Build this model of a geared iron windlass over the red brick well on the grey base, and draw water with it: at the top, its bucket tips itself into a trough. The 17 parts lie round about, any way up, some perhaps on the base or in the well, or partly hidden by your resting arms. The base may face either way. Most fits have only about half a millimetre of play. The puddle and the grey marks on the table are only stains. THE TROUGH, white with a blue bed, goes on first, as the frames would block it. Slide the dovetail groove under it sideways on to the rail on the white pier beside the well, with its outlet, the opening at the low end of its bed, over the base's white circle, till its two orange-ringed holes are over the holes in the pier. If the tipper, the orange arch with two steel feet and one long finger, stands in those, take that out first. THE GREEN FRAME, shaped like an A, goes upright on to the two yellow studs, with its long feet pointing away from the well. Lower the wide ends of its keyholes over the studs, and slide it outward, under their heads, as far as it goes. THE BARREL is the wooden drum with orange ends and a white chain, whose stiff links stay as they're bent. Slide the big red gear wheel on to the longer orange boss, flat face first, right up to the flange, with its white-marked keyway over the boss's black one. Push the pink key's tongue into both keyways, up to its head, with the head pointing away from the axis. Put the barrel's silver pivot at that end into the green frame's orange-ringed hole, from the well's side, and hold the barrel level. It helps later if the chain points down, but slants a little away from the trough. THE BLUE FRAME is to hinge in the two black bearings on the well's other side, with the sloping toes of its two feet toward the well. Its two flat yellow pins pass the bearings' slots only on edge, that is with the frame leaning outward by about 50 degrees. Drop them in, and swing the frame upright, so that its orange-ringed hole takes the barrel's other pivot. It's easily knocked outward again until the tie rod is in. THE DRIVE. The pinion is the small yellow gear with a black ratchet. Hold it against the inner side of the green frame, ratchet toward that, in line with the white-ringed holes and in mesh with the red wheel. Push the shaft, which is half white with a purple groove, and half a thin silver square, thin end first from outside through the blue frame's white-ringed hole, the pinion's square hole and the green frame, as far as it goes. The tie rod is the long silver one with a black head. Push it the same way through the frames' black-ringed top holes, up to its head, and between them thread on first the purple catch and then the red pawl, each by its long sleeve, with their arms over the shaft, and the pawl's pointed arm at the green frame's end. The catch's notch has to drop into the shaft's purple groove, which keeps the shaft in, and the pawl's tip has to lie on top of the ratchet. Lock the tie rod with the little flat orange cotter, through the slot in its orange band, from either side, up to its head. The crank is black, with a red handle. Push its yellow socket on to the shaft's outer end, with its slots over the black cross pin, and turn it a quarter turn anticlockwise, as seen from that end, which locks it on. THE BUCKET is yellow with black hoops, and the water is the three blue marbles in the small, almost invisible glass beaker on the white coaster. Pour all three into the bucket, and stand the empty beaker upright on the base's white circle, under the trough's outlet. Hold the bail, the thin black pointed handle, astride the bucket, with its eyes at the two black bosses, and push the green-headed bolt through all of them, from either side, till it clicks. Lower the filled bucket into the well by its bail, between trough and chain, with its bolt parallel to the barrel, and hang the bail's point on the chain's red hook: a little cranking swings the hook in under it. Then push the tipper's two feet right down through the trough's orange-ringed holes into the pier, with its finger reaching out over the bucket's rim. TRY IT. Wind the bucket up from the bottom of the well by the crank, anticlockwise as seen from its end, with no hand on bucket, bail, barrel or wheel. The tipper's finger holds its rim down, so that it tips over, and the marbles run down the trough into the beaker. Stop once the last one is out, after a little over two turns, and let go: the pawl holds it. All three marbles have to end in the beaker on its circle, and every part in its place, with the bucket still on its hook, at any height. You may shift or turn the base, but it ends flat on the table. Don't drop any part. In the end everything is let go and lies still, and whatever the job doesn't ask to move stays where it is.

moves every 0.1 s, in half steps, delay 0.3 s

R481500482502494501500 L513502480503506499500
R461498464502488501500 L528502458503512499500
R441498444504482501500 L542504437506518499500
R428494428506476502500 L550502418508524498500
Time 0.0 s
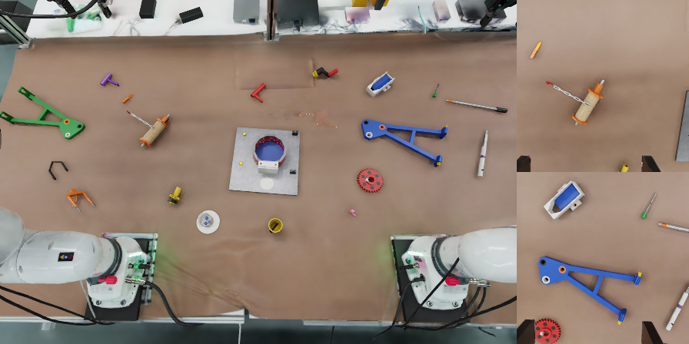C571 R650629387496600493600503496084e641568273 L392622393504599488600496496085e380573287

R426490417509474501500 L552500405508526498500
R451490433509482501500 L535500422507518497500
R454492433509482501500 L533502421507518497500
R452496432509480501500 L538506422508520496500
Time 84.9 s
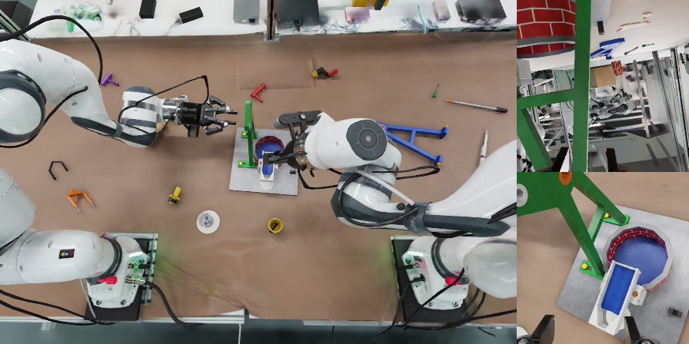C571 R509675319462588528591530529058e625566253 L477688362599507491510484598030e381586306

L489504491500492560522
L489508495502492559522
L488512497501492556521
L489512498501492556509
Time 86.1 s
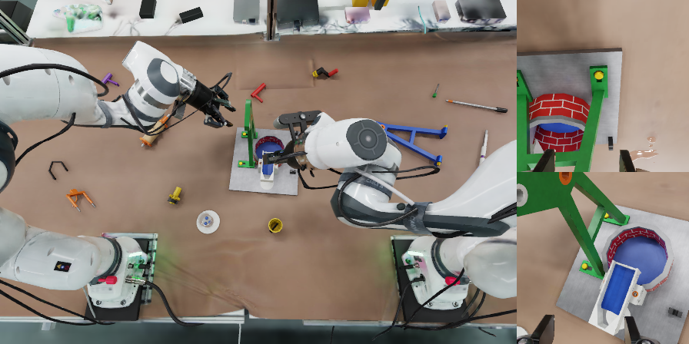C571 R509675319462588528591530529058e625566253 L474694364559580494513498599052e392572283

L504528519504494527500
L507532519505494525500
L511542517503494524500
L513546516504494522500
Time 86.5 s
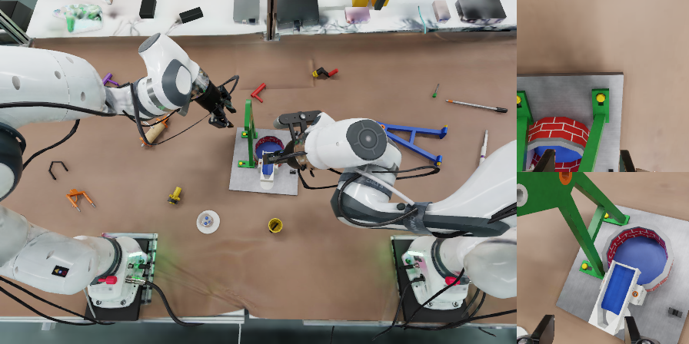C571 R509675319462588528591530529058e625566253 L474697365542591495511501599052e395573283

L513542516504496519500
L516538516504498512500
L516530513504498505500
L514524512
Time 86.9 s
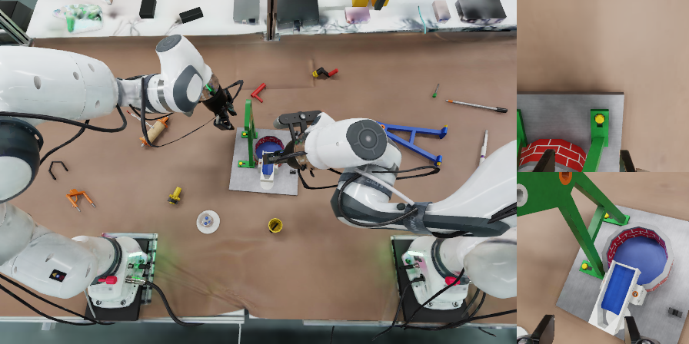C571 R509675319462588528591530529058e625566253 L474703365529595495509502600052e398575286

L511520512
L512516511
L512514511
L513514509
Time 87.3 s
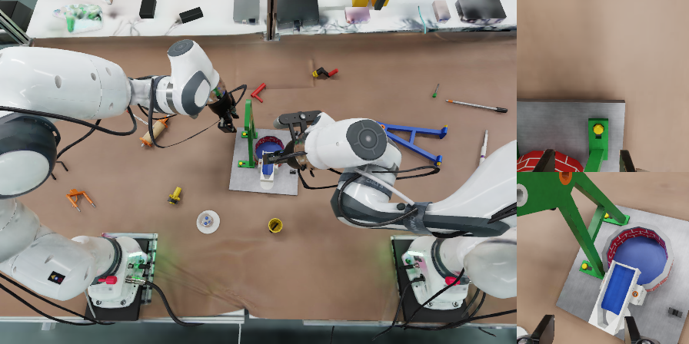C571 R509675319462588528591530529058e625566253 L475708366526596495509503600052e401578289

L513512509
L512506508
L511502509
L511498509
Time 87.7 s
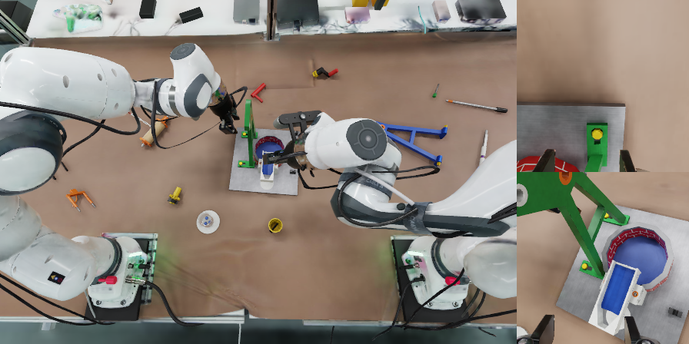C571 R509675319462588528591530529058e625566253 L475711366526597495508503600052e402579291

L509496508
L509496508
L509496508
L509496508
